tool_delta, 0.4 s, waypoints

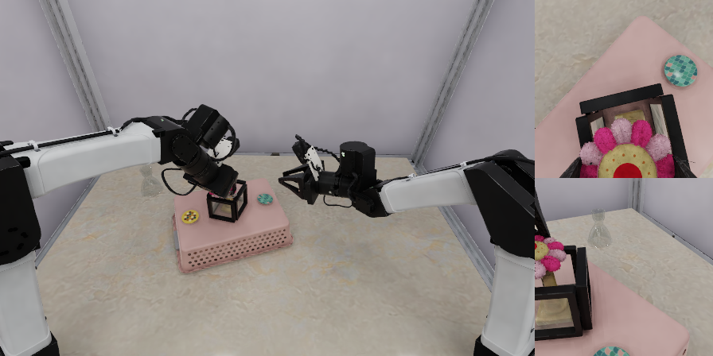R 54 474 576, -88 22 43, 44 -1 90, 25. L -103 480 549, 25 85 47, 87 2 -49, 62. Camera 650, 1 64 77, 100 -2 0

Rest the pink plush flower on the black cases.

R500499500501500500501 L508506492498505500486
